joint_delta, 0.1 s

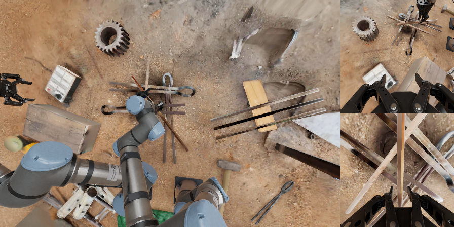R joints -50 -107 -116 -53 90 -1, 457 57 63, -9 -6 -99, 64 -76 -1, 46. L joints -32 -130 -40 -116 79 127, 519 628 311, 1 -35 -94, -93 -36 12, 87. Camera 464 -166 956, -1 16 -99, 6 -98 -16

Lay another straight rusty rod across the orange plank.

R499489494516500500499 L500500500500500500501
